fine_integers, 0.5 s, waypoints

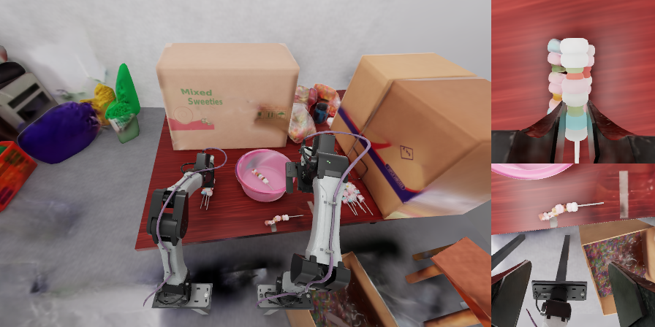R 282 -235 303, 47 1 -88, 0 -100 -2, 87. L 471 150 57, 59 -2 -81, -2 -100 0, 21. Camera -104 -23 889, 65 -1 -76, 1 -100 2
28176,-23475,30289,-30346,54,-7523,8700,47057,15040,5683,29787,-329,9693,2121

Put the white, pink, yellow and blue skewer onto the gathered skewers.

28163,-23467,30292,-30346,52,-7520,8700,47528,15761,4386,29860,-89,9658,1966
